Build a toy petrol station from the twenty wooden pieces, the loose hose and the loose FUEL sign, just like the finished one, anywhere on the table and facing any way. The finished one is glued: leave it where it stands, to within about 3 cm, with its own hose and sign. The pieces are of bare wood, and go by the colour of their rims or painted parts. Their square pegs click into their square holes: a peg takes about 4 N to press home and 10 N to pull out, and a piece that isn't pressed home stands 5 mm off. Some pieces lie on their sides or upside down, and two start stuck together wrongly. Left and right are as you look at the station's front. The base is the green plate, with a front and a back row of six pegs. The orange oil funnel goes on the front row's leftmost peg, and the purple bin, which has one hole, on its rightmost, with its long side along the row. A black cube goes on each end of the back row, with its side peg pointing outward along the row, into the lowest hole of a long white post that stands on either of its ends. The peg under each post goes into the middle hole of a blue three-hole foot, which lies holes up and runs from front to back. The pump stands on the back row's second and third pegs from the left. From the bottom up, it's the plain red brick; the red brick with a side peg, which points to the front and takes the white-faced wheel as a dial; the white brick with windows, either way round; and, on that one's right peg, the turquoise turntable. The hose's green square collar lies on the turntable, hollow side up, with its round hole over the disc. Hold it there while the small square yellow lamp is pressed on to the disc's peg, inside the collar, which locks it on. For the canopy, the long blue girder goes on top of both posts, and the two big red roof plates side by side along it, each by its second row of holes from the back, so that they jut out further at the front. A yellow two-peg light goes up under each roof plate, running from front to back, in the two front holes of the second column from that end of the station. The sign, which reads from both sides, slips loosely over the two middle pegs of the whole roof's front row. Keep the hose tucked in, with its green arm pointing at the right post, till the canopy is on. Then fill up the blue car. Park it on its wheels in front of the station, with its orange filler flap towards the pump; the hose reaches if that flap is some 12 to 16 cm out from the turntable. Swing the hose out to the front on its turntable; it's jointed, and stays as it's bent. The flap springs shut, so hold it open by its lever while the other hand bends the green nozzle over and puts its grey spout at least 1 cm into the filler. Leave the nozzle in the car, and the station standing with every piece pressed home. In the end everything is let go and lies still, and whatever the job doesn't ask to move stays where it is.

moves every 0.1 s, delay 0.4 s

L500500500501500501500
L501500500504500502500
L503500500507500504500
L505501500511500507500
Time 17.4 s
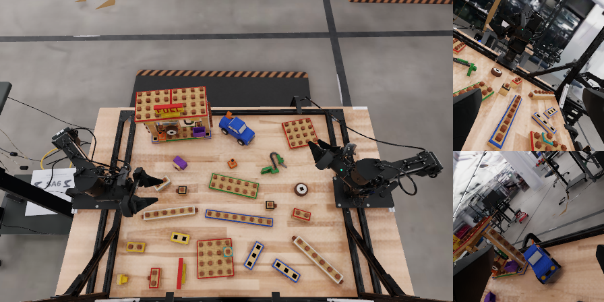C565 R574712361439505579561567542080 L446711317600498503502447415080

L507504500514500511500
L508505501516501513500
L509508501518501516500
L510510501519502519500
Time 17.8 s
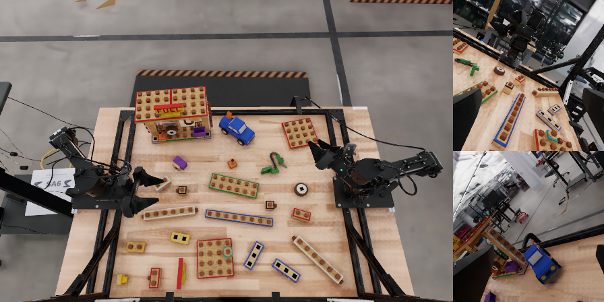C565 R574712361439505579561567542080 L447711317600504503505455411080

L511513502519502522500
L512517504518502524500
L512521505516502527500
L511524507514502528500
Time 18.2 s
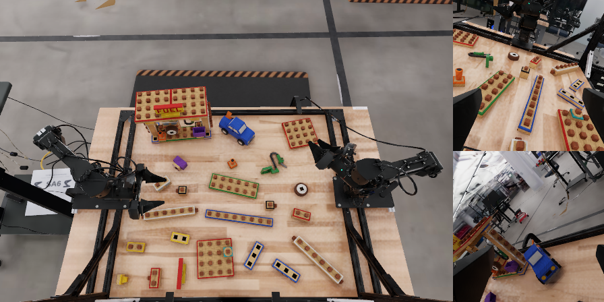C565 R574712361439505579561567542080 L450713317597524505511479403080

L510526509511503529500
L508527509508503530500
L506527510505502531500
L504529510502501531500
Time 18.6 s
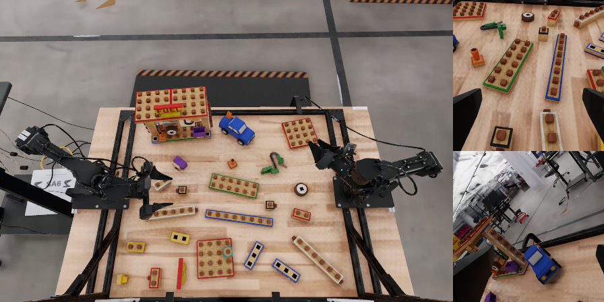C565 R574712361439505579561567542080 L454720319585552510510502401080

L503528511499501529500
L502526511497500527500
L501524510495499524500
L499522509494499522500
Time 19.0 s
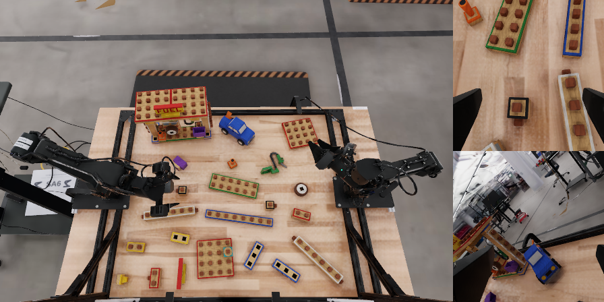C565 R574712361439505579561567542080 L457732323551585514502516401080

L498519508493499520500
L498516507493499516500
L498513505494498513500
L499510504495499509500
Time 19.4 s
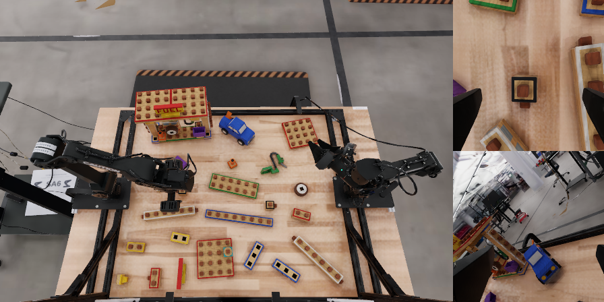C565 R574712361439505579561567542080 L457742327519598509499509400080

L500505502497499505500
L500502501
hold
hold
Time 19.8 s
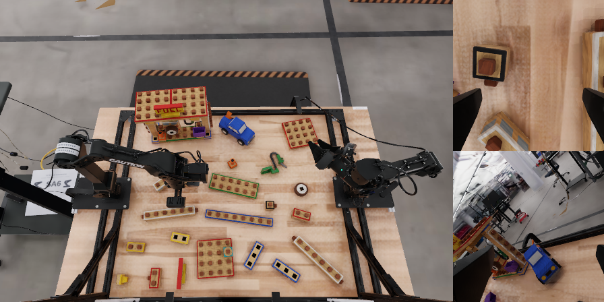C565 R574712361439505579561567542080 L456748329500600501500501400080

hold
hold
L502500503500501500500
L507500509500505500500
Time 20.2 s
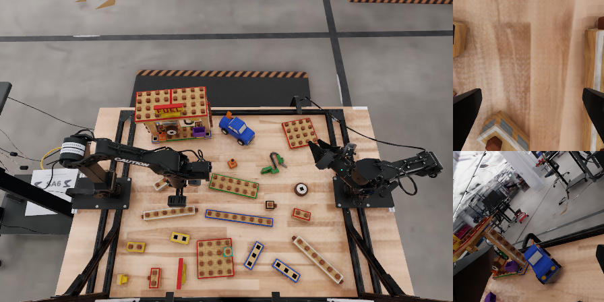C565 R574712361439505579561567542080 L456748330499600499500499400080

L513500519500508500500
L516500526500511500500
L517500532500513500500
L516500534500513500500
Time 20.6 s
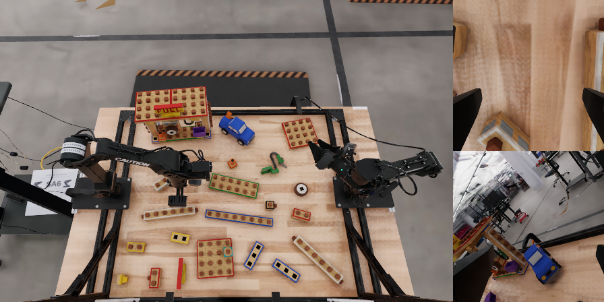C565 R574712361439505579561567542080 L457748330498600499499499400080

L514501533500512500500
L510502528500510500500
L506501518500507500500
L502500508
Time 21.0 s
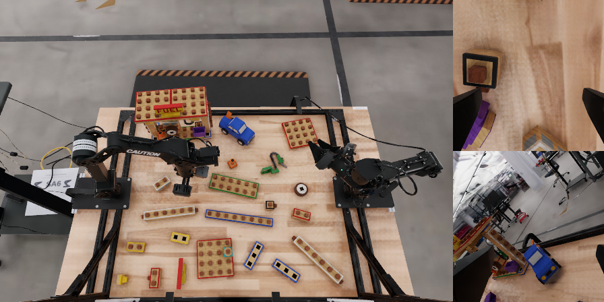C565 R574712361439505579561567542080 L463748341499600499483499401080

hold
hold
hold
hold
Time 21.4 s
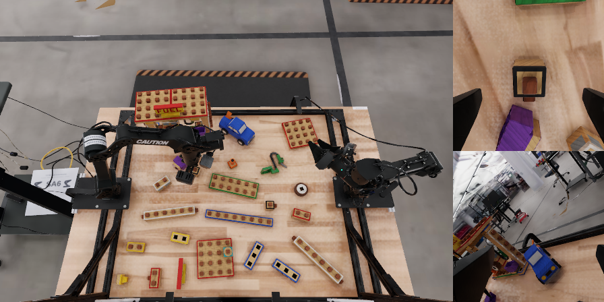C565 R574712361439505579561567542080 L467749351498600499471498404080

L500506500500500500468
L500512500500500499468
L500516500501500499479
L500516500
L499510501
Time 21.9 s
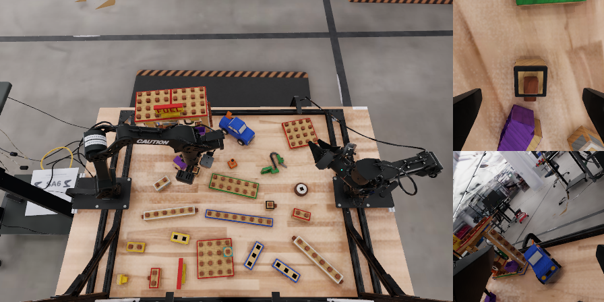C565 R574712361439505579561567542080 L467749351498600499471498404069

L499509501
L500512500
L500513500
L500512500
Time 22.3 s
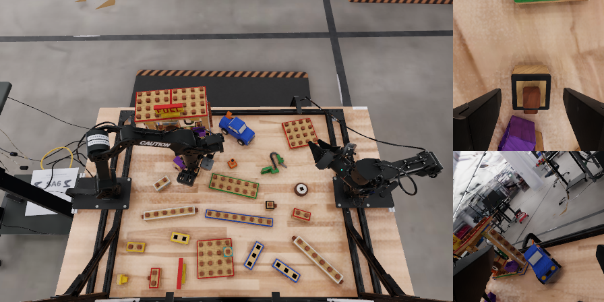C565 R574712361439505579561567542080 L467755351499600499471499404048

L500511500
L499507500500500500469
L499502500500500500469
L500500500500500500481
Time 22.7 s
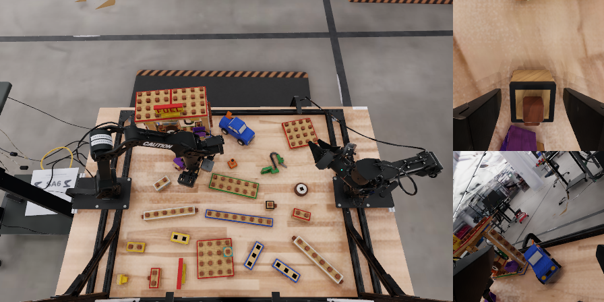C565 R574712361439505579561567542080 L467759351499600499471499404048

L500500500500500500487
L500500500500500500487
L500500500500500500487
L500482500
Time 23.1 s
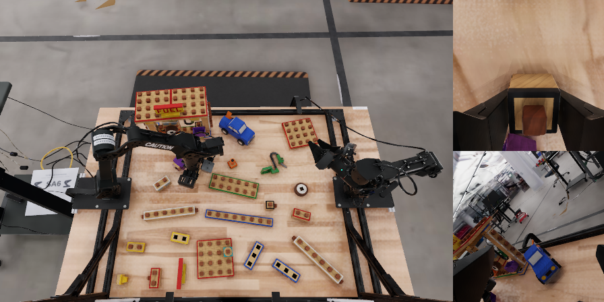C565 R574712361439505579561567542080 L467761351499600499471499404031

L500465500
L500473500
L499491500
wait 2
L507499499500499500490
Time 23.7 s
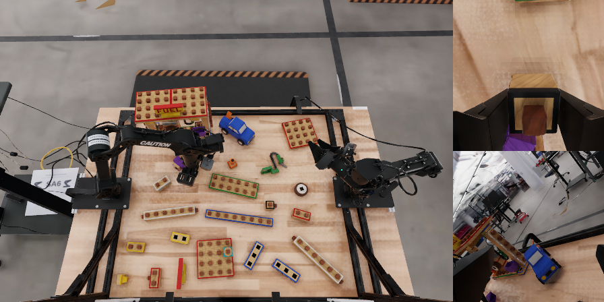C565 R574712361439505579561567542080 L467752351499600499471499404031

L523497494500498500490
L539495490500497500490
L546495485500496500490
L543496484500496499490
L529499487
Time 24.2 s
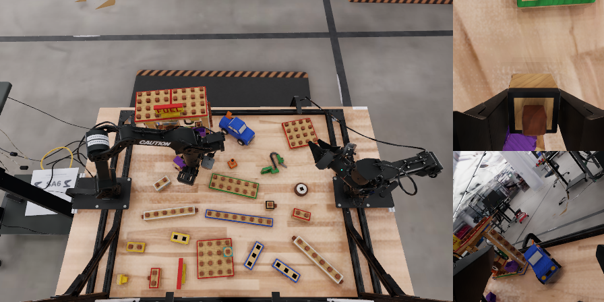C565 R574712361439505579561567542080 L469752351499600499472499404031

L512500494
L502501499
hold
hold
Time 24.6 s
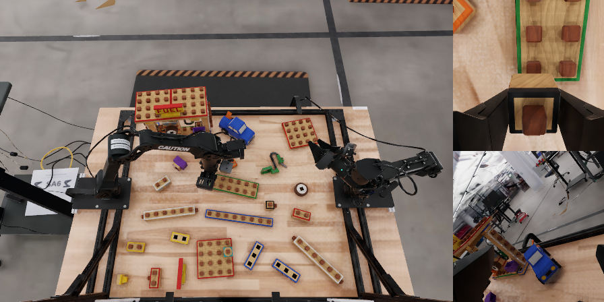C565 R574712361439505579561567542080 L487750344500600499477499403031

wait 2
L500504501
L500507501
L499506501
L499504500
L500505500
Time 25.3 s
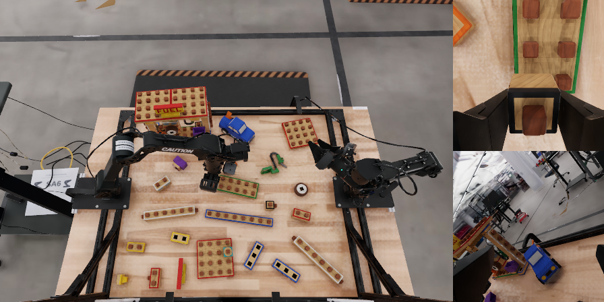C565 R574712361439505579561567542080 L487751344500600499477499403031

L500506500
L501505500
L500506500
L499506500
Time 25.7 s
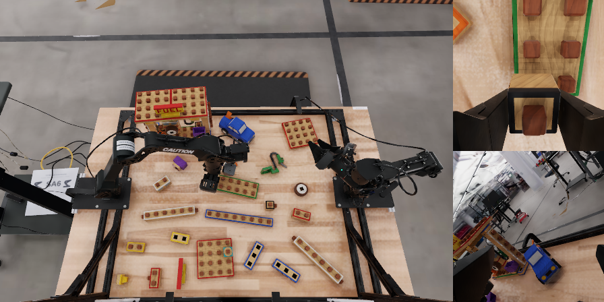C565 R574712361439505579561567542080 L487753344499600499477499403031

L499505500
L500504500
L499505500500500501490
L498505500
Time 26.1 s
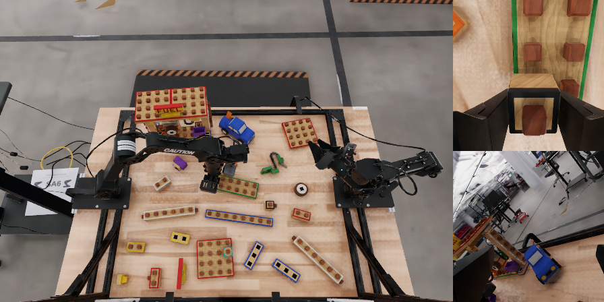C565 R574712361439505579561567542080 L487755344500600499477499403031

L499504500
L498505500500500502490
L498503500
L499503500
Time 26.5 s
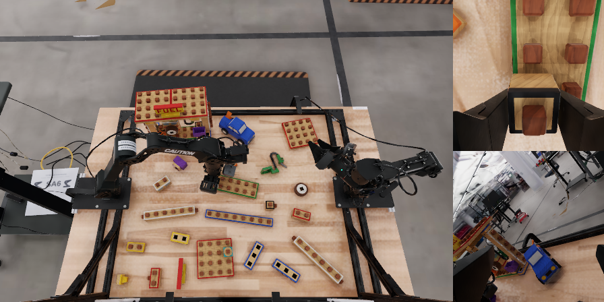C565 R574712361439505579561567542080 L487756344500600499477499403031

L499504500
L498504500
L498503500
L500500500
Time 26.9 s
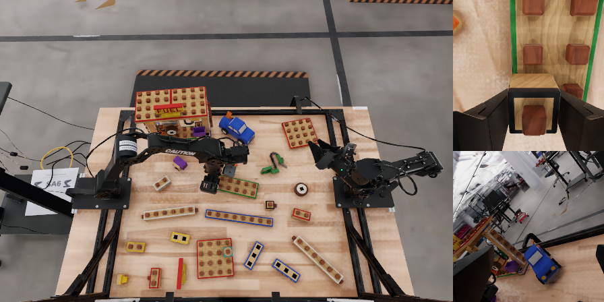C565 R574712361439505579561567542080 L487757344499600500477499403031

L502496500500500499490
L502498501
hold
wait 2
L500500500500500500514
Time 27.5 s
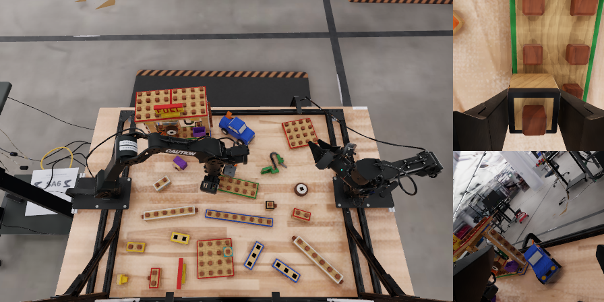C565 R574712361439505579561567542080 L487757344499600500477499403031

L500500500500500500506
hold
hold
hold
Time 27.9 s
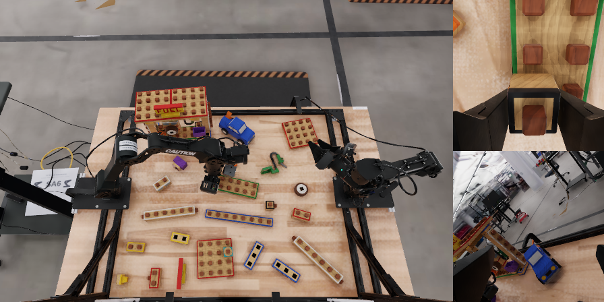C565 R574712361439505579561567542080 L487757344499600500477499403032

hold
hold
L500486499
L500472499
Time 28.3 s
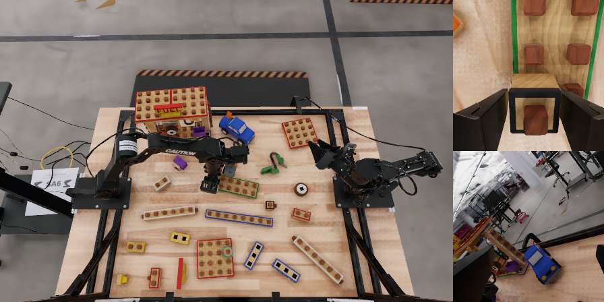C565 R574712361439505579561567542080 L487757345499600500477499403037

L483465510499508500519
L465465521498516501519
L474480517499512501512
L491493505499504500500
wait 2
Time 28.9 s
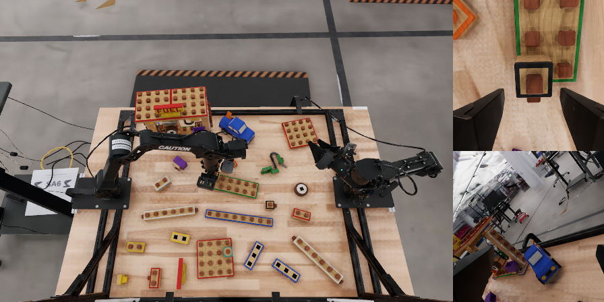C565 R574712361439505579561567542080 L483746347499600499471499404049

hold
hold
hold
R499500499500499499500
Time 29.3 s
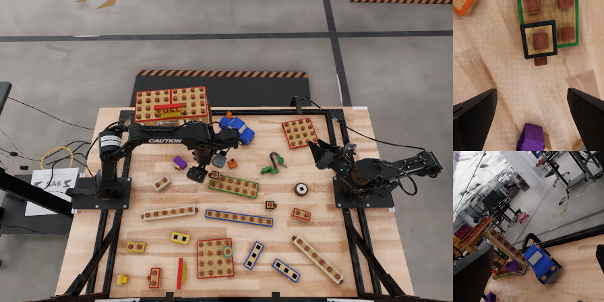C565 R574712361439505579561567542080 L479743350499600498464497407055

R497499498501498496500
R493497496502496493500
R490497494504494489500
R486497491505491485500
R483498488505489482500
R480499486505488479500
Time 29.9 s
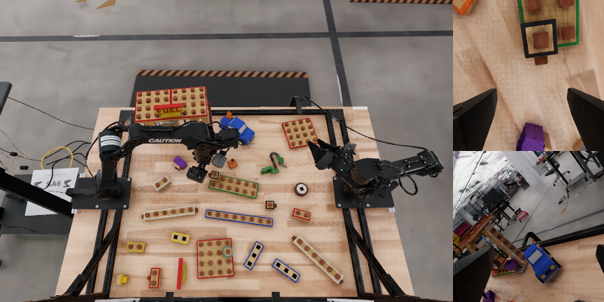C565 R573711360438507578562565544080 L479743350499600498464497407055

R478501483505487476500
R476504481505485474500
R475508479504484473500
R474512478503483472500
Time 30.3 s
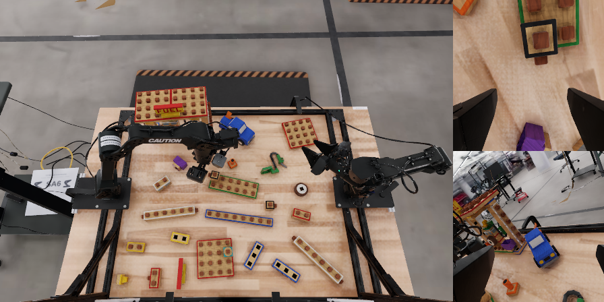C565 R567710355430518569568545558080 L479743350499600498464497407055

R473516476502483471500
R474519474501482470500
R476523473500482470500
R479526473498482471500
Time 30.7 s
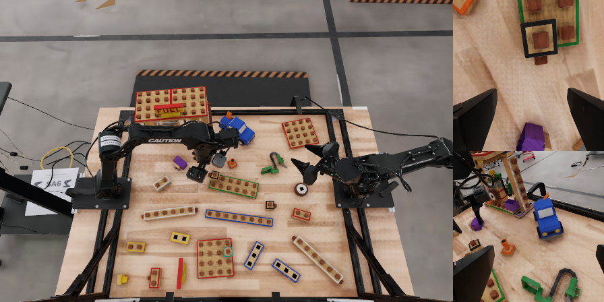C565 R557713347427541555565516574080 L479743350499600498464497407055

R481529474496483471500
R484530474495484472500
R487531475494484473500
R489531475493486474500
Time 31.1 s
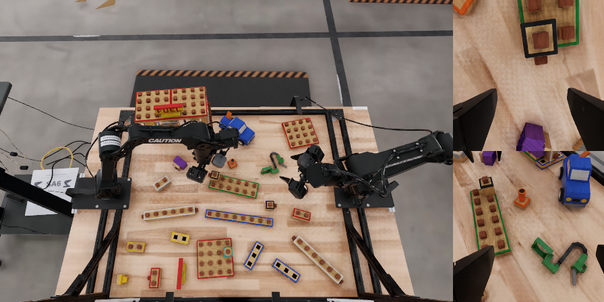C565 R548722337439570538546491588080 L479743350499600498464497407055

R491530477492488476500
R494528478492489479500
R496526480492490481500
R498523484492492483500
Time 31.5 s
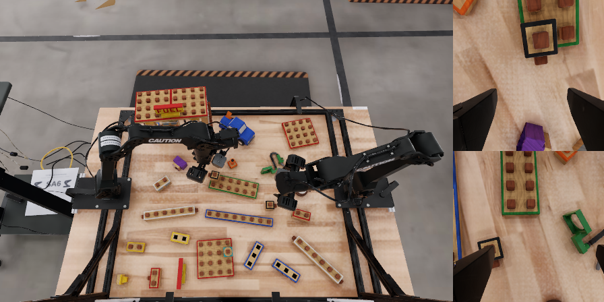C565 R543733328461589523524486596080 L479743350499600498464497407055

R499520486493494486500
R499516489494495489500
R500512492496497492500
R500507495497498495500
